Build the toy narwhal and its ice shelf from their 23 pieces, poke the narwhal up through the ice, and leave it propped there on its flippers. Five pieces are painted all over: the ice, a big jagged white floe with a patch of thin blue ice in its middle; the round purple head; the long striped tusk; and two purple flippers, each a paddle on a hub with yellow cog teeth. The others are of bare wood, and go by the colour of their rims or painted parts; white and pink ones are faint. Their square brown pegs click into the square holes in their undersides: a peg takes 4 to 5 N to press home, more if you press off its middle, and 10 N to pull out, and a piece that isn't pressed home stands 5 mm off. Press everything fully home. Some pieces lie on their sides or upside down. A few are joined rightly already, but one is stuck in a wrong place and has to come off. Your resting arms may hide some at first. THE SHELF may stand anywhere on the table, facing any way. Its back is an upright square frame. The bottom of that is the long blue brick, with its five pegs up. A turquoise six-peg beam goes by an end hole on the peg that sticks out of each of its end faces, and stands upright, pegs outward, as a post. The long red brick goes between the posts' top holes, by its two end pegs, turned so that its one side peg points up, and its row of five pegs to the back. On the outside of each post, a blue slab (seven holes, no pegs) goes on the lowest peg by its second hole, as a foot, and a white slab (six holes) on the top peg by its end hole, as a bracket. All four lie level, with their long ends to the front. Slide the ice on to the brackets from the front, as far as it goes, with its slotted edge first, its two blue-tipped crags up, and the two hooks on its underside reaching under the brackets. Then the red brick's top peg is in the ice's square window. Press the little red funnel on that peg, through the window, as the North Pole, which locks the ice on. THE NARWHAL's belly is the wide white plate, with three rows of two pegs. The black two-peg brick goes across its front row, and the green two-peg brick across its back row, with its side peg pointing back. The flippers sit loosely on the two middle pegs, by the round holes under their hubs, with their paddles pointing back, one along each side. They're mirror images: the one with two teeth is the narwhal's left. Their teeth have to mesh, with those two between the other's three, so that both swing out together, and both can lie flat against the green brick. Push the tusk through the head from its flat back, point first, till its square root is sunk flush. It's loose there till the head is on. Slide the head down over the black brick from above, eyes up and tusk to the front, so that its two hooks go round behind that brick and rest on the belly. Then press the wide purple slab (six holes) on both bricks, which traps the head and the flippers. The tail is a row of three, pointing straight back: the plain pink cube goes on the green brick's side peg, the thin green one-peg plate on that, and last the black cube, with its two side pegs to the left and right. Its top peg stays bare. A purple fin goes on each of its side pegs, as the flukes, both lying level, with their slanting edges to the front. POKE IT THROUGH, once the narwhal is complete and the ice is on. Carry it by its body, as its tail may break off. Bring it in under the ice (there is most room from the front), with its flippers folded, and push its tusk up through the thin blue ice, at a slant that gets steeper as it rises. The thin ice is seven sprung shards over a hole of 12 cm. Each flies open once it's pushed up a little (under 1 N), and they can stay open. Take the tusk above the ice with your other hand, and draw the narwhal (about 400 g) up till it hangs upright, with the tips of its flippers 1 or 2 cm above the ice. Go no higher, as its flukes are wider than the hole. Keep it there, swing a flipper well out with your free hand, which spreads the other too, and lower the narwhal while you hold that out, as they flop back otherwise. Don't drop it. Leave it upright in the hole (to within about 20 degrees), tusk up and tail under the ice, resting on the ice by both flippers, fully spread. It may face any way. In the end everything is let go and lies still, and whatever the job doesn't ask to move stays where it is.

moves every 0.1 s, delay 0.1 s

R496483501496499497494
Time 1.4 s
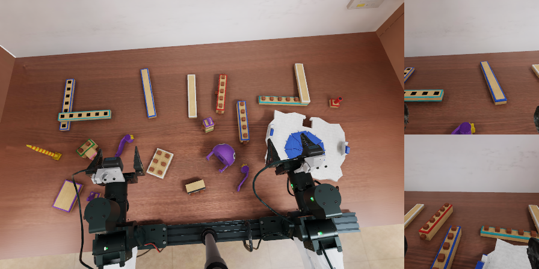C571 R561651303480504598598504520097 L442653291486508599599507513096

R492465502493498493494
R476462510486497493487
R464466517483497494490
R456491525474499492483
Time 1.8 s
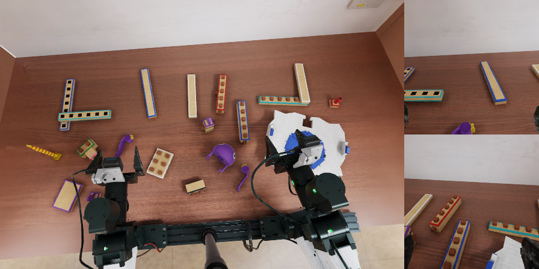C571 R551645305471524593596502529082 L442653291486508599599508513096

R455502530471502491488
R449506530471501491482
R444508528471499493487
R442510528471498494482
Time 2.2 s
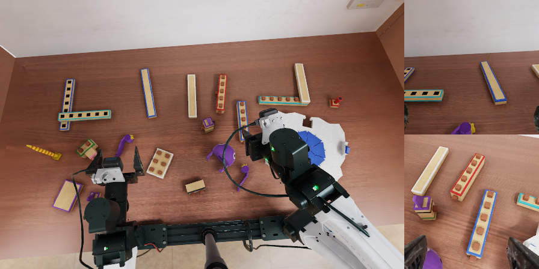C571 R534654312475566571594498534058 L442653291486508599599508513096

R441510528471498495487
R443510526474497496490
R445511523476497497500
R453508518480497499500
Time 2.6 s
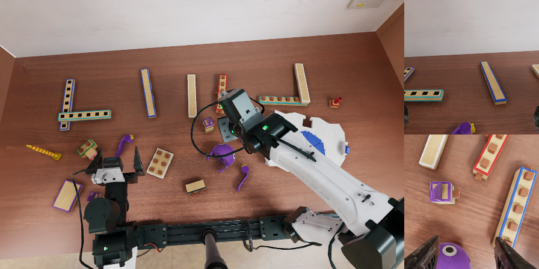C571 R518662319485590541593498538042 L442653291486508599599508513096

R458506516484497500500
R468502512489498501500
R475500509493498502500
R487504505497499500500
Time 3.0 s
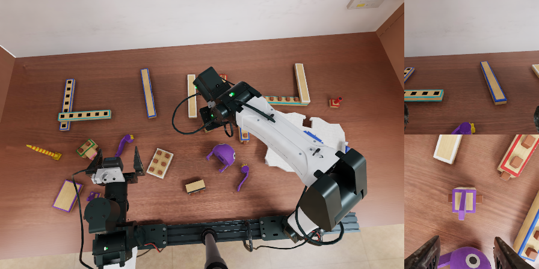C571 R509666322488596525592502540042 L442653291486508599599508513096

R496508502499500498500
R499507502
R499506502
R499506502
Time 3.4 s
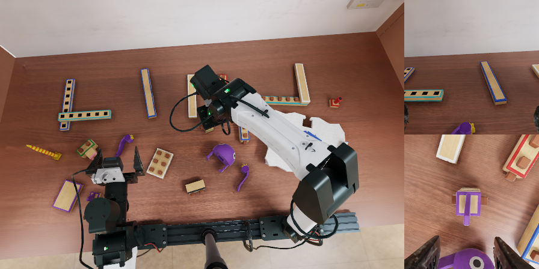C571 R508667322488596523592502540042 L442653291486508599599508513096

R499505502
R499506502
R499505502
R499506502
R499506502
R499505502
R499505502
R499505502
R499505502
R499505502
R499504502
R499502501
hold
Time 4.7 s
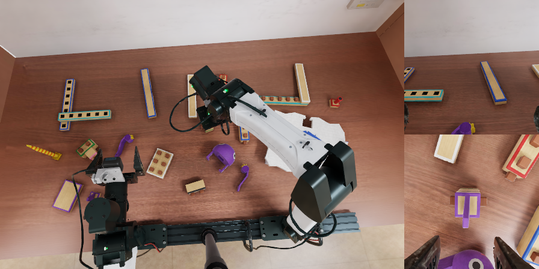C571 R508668323489597523592501540042 L442653291486508599599508513096

hold
hold
hold
R497513503
R495524506501500500500
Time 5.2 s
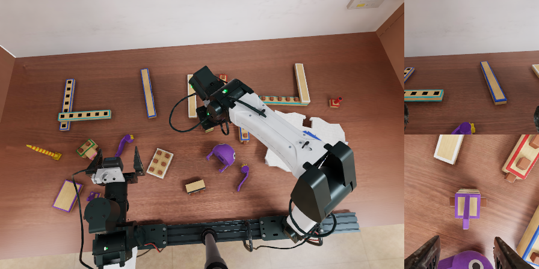C571 R507668324488596525592501540042 L442653291486508599599508513096

R497527503
R502525502
R504518505
R505515507500500499500
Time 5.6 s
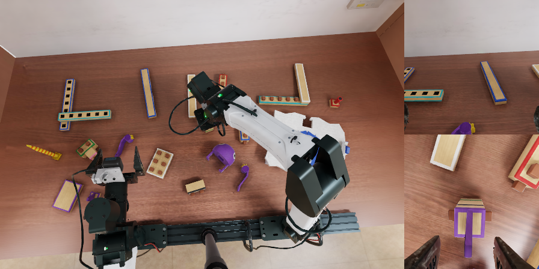C571 R506676325488596525592501540042 L442653291486508599599508513096

R507515506
R507513505500499498500
R508510505
R506506503
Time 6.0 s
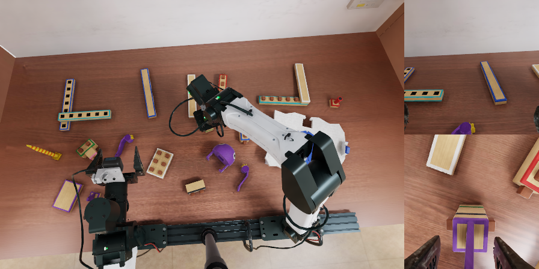C571 R505680326489596526592500540042 L442653291486508599599508513096

R503504501
R502502500499500499500
R500502499
R500501499
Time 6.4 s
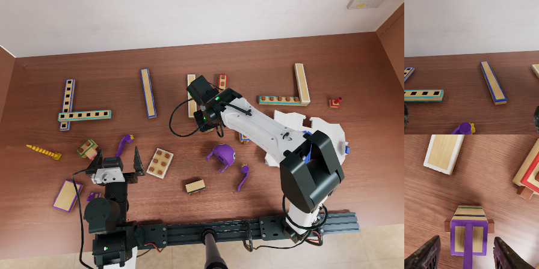C571 R506681326489596525592499540042 L442653291486508599599508513096

hold
hold
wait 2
R500499500500500500460
R500500500500500500460
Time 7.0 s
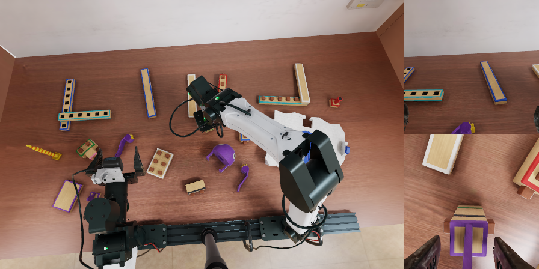C571 R506681326490596525592499540018 L442653291486508599599508513096

R500499500500500500482
R500500500500500500495
R500499500500500500495
R500500500500500500495
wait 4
R500473503501501506495 L503483496499505501500
R499446507501502511495 L507466491499509501500
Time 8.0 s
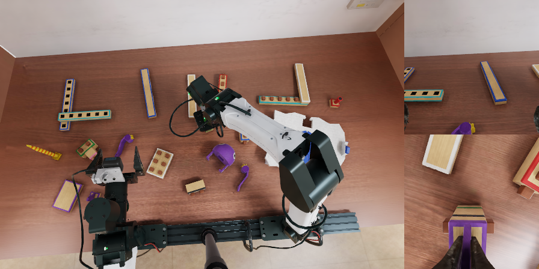C571 R506681326490596525592499540005 L441654291486510598599508514096

R502438489495503519495 L524451487498520502492
R503435476492504528495 L542448485496531502492
R504432457488504535495 L558456481492541502490
R503436443484503539495 L568457478491547501493
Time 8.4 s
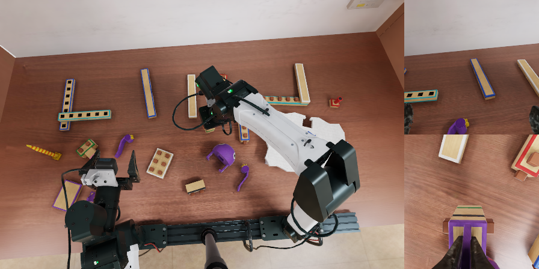C571 R509666319475595517592518535005 L447643285504521598600507495086

R500438435481502542495 L576455474493552501490
R499437432480502544495 L579453471494554501493
R497435431481501545495 L576455469495552501490
R497434432482501546495 L570457469495549500493
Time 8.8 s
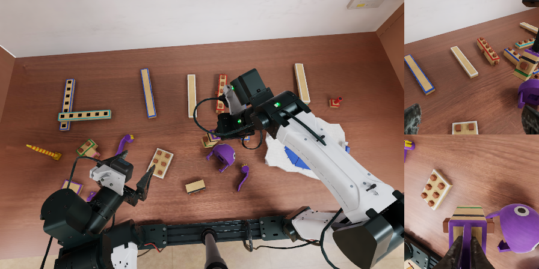C571 R512649300441581504579557524005 L469631277552535578583500445073

R497438434482500544495 L558465474494540499494
R499442438482499541495 L549472479492533499500
R500451446483498534495 L540480483492526499500
R501457453485498529495 L534485486493521499500
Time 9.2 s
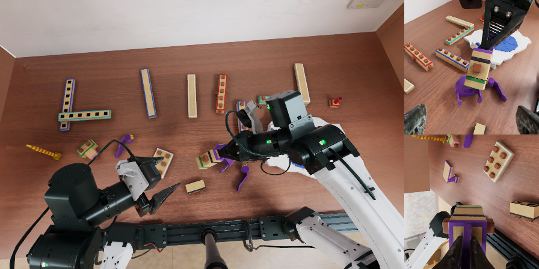C571 R513634282415553495552584511005 L486623270578541546553493416068

R501467465488498523495 L525499487493517499500
R502475473490498517495 L518511488493515499500
R500489485491498509495 L511509493496510498500
R498498493493498504495 L508504496498507498500
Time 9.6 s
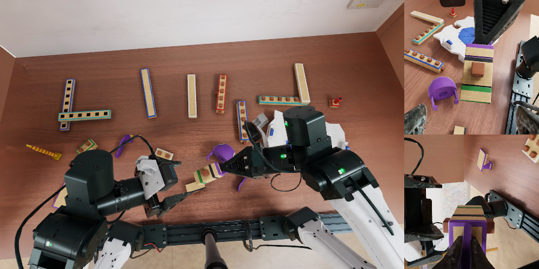C571 R513627274408538491538592502005 L492624267584544532541488410068

R498501497496498502495 L506500497500505498500
R498501497498498502495 L506498498500504498500
R499499497 L505499498500504498500
R499498496500498503495 L504500498499503498500
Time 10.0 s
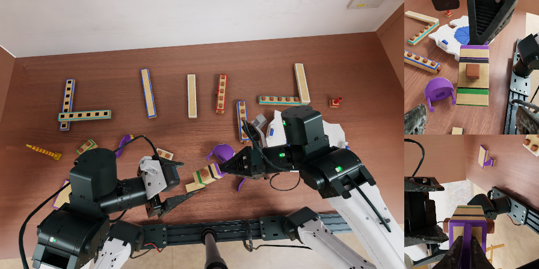C571 R513628275408539490539592498005 L493624267585543531539489409068

R500497496500498503495 L504500499499503498500
R500497495500498503495 L504500498499503498500
R500497495501498503495 L504500498498503498500
R500497495501498503495 L504500498498503498500
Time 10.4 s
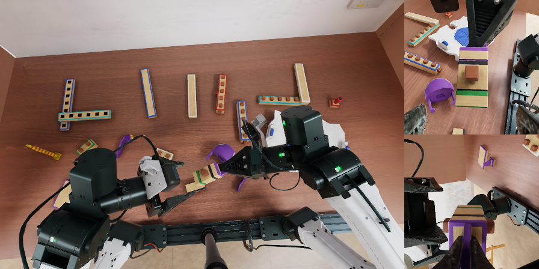C571 R513628275408539490539592498005 L493624267585543531539489409068

R500497495501498503495 L504500498498503498500
R500496495501498503495 L503500498498503498500
R500496495501498503495 L503500498498503498500
R500496495501498503495 L504500498498503498500
R500496496502498503495 L504501498498503498500
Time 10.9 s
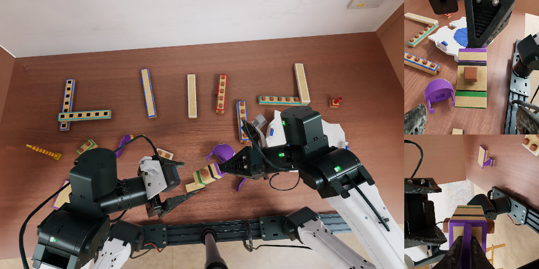C571 R513629275408539490539592497005 L493624267585543531539489408068

R500496495502498503495 L503501498498503498500
R500495495502498503495 L503501499498503498500
R500487488505495507495 L503501498498503498500
R501478480509492510495 L504501498498503499500
